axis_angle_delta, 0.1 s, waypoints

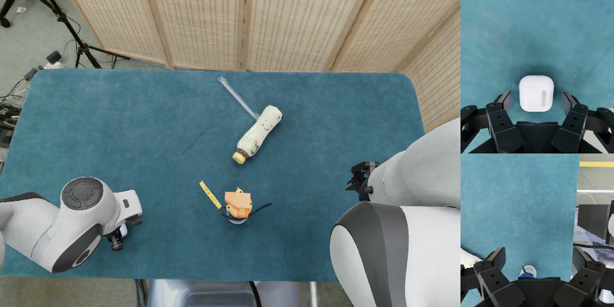R 329 -256 317, 1 -2 -100, -100 -1 -1, 85. L 311 312 29, -10 18 -98, -89 -46 1, 65. Camera 228 -19 855, 37 1 -93, 3 -100 0

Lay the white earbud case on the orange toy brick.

left position: 0.1 0.0 -0.4; rotation: -0.10 -0.98 0.15 0.5; gripper: 1.4
